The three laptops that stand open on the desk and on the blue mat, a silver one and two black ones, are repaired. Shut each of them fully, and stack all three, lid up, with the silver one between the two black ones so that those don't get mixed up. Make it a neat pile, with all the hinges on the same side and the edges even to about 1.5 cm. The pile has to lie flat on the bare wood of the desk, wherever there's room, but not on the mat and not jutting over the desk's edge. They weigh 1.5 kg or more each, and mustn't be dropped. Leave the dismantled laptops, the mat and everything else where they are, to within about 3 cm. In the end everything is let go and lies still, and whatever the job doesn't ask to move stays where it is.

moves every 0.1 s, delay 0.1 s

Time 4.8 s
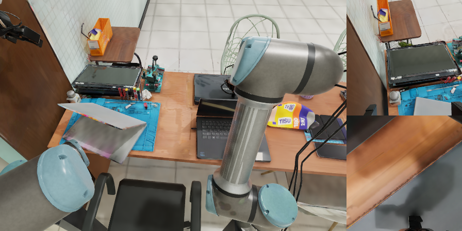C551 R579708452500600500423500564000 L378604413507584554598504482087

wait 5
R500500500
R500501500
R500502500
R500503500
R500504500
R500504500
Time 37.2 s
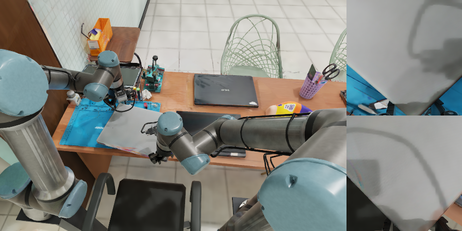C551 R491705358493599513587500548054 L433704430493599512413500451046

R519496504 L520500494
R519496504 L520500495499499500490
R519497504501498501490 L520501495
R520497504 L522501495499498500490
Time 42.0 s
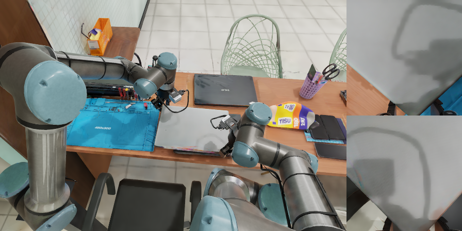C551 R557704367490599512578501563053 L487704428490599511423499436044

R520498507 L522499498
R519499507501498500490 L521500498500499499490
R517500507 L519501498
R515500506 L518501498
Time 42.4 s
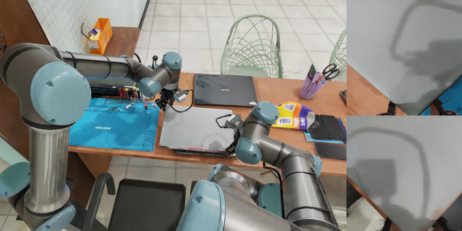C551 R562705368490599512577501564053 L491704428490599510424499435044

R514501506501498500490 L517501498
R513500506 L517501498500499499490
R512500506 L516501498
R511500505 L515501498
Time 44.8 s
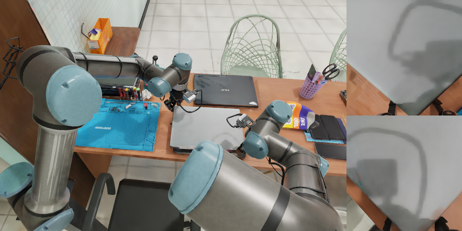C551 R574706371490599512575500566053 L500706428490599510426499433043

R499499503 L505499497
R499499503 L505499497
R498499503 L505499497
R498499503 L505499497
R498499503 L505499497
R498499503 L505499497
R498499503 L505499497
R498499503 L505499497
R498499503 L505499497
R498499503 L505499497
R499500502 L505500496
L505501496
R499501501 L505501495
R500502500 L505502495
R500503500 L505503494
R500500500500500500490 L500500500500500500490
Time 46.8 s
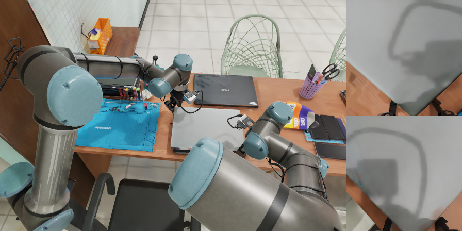C551 R574707370490599512575500566052 L501706428490599510426499433040

R503500499500500500484
R502500500500500500488
R502500499500500500490 L497497500
R501500500501500500494 L497496500
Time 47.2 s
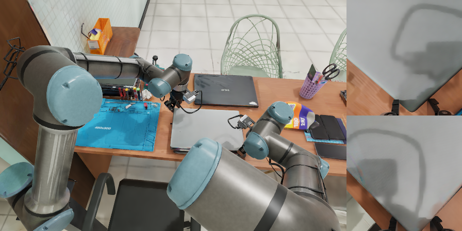C551 R575707370490599511575500566041 L500706428490599510426499433036

L498496500
L498497500
L499497501
L499498501
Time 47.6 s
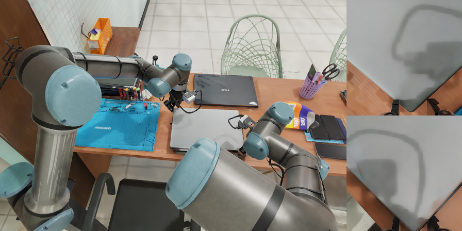C551 R575707370490599512575500566036 L500706428490599510426499433036

L500498501
hold
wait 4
R500500500500500500540 L500500500500500500540
R500500500500500500540 L500500500500500500540
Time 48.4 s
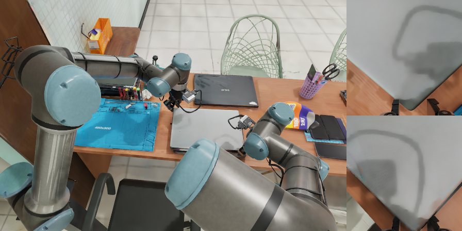C551 R575707370490599512575499566036 L500705428490599510426499433036

R500500500500500500540 L500500500500500500540
R500500500499500500540 L500500500500500500540
R501500500499500500537 L500500500500500500529
R501500500499500500523 L500500500500500500515
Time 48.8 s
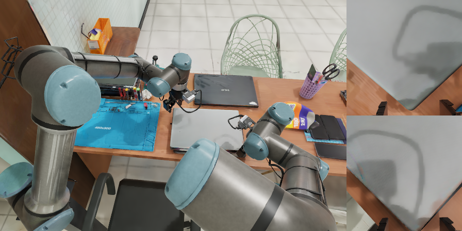C551 R575707370490599512575500566070 L500705428490599510426499433071

R501499500500500500511
R500499500500500500511
hold
hold
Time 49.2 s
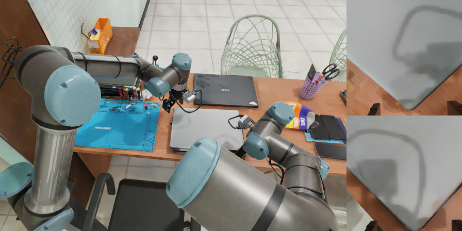C551 R575707370490599512575500566087 L500705428490599510426499433080

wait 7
R500489500500499500500 L500489500500499500500
R500478500500498500500 L500478500500498499500
R503460510500493499500 L503461502501492498500
R506446520500488498500 L506448504502486496500
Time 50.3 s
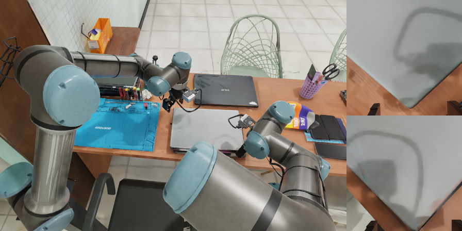C551 R575705370490599512574500567087 L500703428490599510426499433080

R514455547500479497500 L514460509502475494500
R521468570499472496500 L521475513503466491500
R526484590499467496500 L527492517503458490500
R530496604499463496500 L531504519502454488500
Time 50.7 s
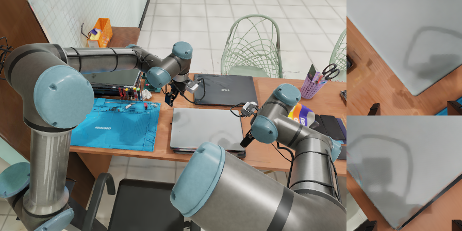C551 R578694379490599510564499577087 L502693430493599510439504421080

R531503611499462496500 L533512520502451488500
R532506614499461496500 L534515521501451488500
R532508615499461496500 L534517521500450488505
R532508616499460497500 L534518521500450487505
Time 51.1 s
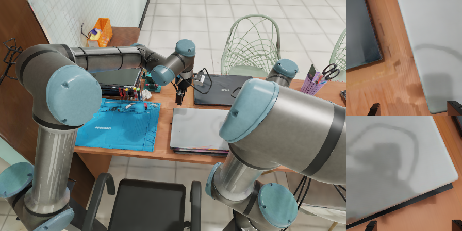C551 R585693404491599506537498593087 L510695434499599511476510404080

R532508616499460497500 L534518521499450487506
R532508615499460498500 L534518521498450487506
R532508615498460498500 L534518521497451487500
R532508614498460498500 L534517521497451487500
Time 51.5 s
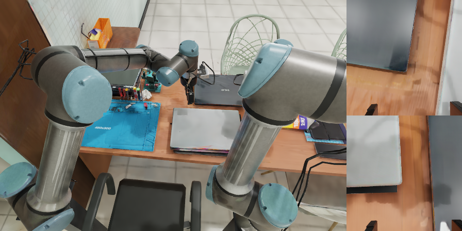C551 R593694432492600503504498600087 L518699440505599511518510402085

R531510614498460499500 L530516519496456489500
R531511614498460499500 L527515517496460490500
R531516612498460499500 L521512513497469492500
R530521610498461500500 L516510510497477494500
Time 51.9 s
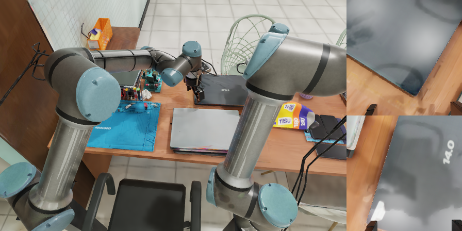C551 R601696460493600499471499596087 L526702444510599511554504416086

R527523599499464500500 L511507506498485496500
R524524588499468500500 L507505504499491498500
R519521568499475500500 L504503502499495499500
R514517552499481500500 L502503501
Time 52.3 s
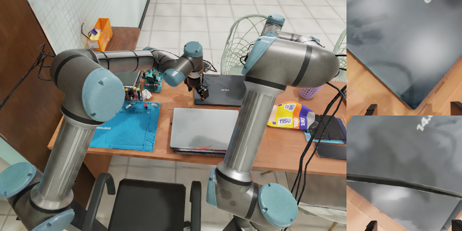C551 R608701487494600495441500581087 L529703446513599512566500425086

R509512533499487500500 L501503500
R505507520499492500500 L500503499
R502504510499496500500 L500502499
R500503505
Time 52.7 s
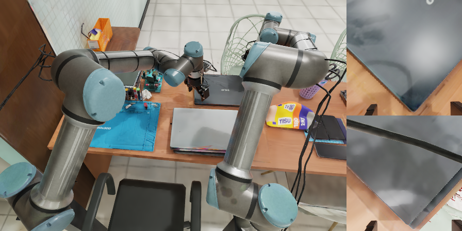C551 R610704495494600494434501575087 L529704446513599511567500426086

R500502502
R499502501
hold
hold
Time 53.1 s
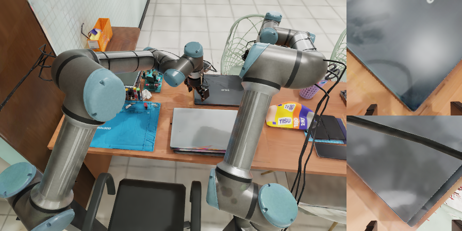C551 R610704496494600493433501574087 L529704446513599511567500426086

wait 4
R501509501 L500509501
R502518501 L500519501
R502529501 L500529501
R502537501 L500538501
R501535500500500500484 L499536500500500500486
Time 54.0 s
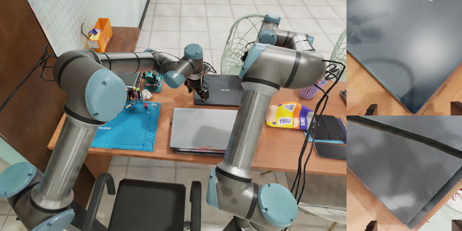C551 R610708496494600493433501574087 L529707446513599511567500426086

R501531500500500500484 L499533500500500500486
R501522500500500500484 L499523500500500500486
R501514500 L499515500
R501508500 L499509500
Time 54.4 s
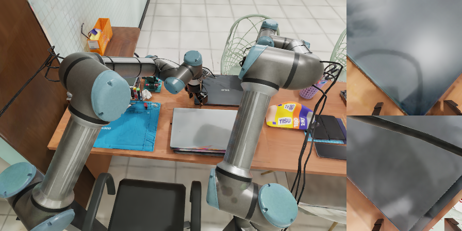C551 R610716496494600493433501574071 L529715446513599511567500426072

R501504500 L499505500
R501503500 L499504500
L499502500
L500501500
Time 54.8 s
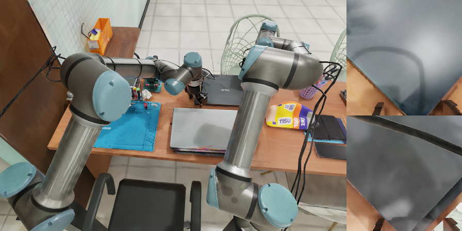C551 R610717496494600493433501574071 L529716446513599511567500426072

hold
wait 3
R500499500500500500491 L500499501500500500491
R499499499500500500491 L501499501500500500491
R498499499500500500485 L501499501500500500485
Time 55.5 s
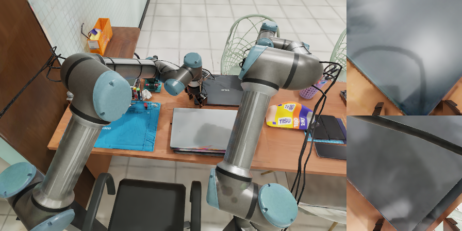C551 R611717496494600493433501574071 L529717446513599511567500426072

R498499498500500500486 L502500502500500500486
R497498499500500500488 L502500501500500500488
R498497500501500500488 L501500501500500500488
R497498500501500501486 L501500501501500500487
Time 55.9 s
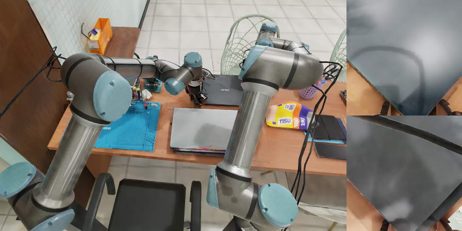C551 R611717496494600493433501574057 L529717447513599511567500426057

R497498500500500501486 L501500501501500500487
R497498500500500501479 L502500501501500500480
R496498500500500501480 L502500501501500500480
R496498499500500501480 L502500501501500500480
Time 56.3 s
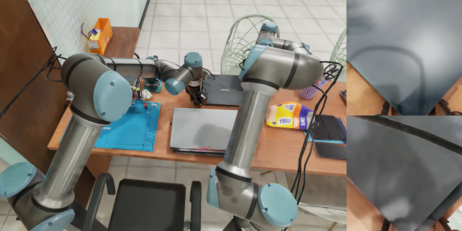C551 R611717496494600494433501574056 L529717447513599511567500426056

R496498499 L502499501
R496496500 L502497501
R496494500 L502495501
R495489500 L502490501
R495484500 L502484501
R496471500 L502471501
R496459501 L503457502
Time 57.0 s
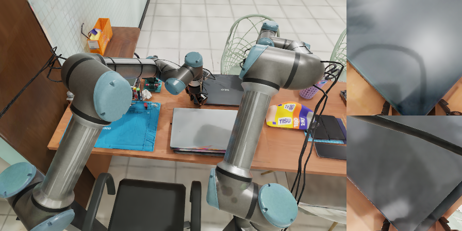C551 R611715495494600493433501574056 L529716446512599511567500426056

R496455501 L503452502
R496456501 L503452502
R496467501 L503463502
R496477501 L503473502
